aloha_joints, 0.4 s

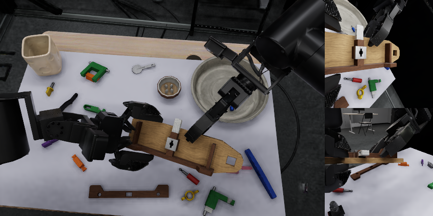R joints -83 -29 79 -76 -66 86 73, 350 -35 176, -60 63 -49, 41 -28 -87, 12. L joints 84 110 58 -123 29 -12 -22, 344 38 151, 9 -87 -49, -86 18 -47, 82. Camera 155 21 759, 41 3 -91, 7 -100 0
[1.461, 1.927, 1.014, -2.146, 0.514, -0.207, -0.388, 1.00, -1.443, -0.513, 1.373, -1.334, -1.153, 1.509, 1.266, 0.15]

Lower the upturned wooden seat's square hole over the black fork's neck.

[1.455, 1.926, 1.015, -2.149, 0.517, -0.196, -0.395, 0.52, -1.443, -0.513, 1.372, -1.335, -1.154, 1.510, 1.265, 0.00]
